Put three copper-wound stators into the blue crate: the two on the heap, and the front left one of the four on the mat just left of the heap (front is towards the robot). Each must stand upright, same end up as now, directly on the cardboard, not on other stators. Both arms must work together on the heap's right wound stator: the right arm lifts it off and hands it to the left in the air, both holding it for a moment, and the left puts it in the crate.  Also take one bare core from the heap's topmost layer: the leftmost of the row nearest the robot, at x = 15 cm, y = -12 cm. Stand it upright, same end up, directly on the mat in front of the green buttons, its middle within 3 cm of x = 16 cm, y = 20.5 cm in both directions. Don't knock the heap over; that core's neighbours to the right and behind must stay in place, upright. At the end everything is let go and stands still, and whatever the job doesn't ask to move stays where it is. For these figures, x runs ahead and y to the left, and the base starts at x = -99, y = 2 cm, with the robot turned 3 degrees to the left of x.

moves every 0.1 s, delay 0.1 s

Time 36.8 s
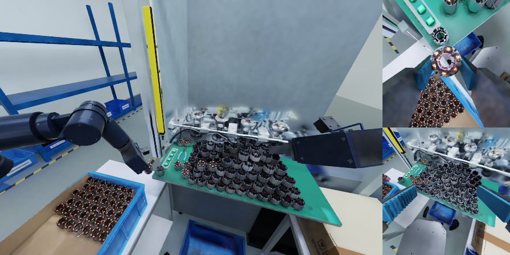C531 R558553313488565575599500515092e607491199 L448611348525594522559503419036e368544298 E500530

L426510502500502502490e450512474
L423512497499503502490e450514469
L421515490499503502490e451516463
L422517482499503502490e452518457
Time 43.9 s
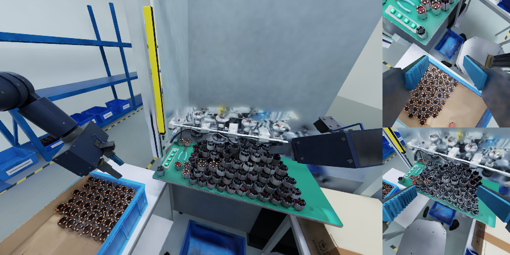C531 R558553313488565575599500515092e607491199 L441587328542590511532496405053e352535285 E500530

L569504534e565490532
L572507531500500499500e570494527
L573510526e571498521
L572513520502500500500e571502514
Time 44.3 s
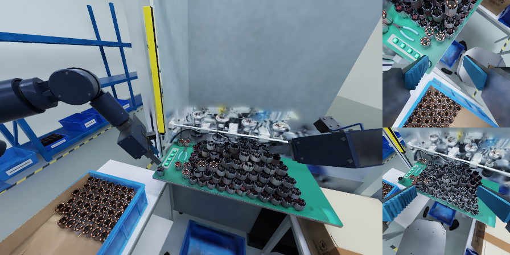C531 R558553313488565575599500515092e607491199 L474589344544589511532495406053e382531298 E500530

L568514514e566505508
L560513510503500500500e558507503
L550512505503500499500e546507499
L537509502e534506498
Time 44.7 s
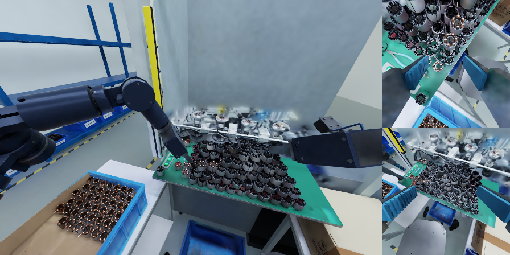C531 R558553313488565575599500515092e607491199 L497594349544589514533498405053e404533301 E500530

L522505500501501500500e521504498
L508503499e508502499
hold
hold
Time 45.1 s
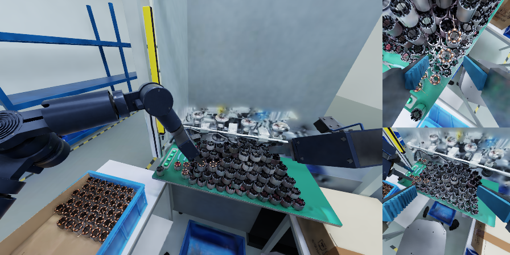C531 R558553313488565575599500515092e607491199 L505596349545588515532499405053e413534300 E500530

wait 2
L502505501
L503511501
L503513501
L503513501
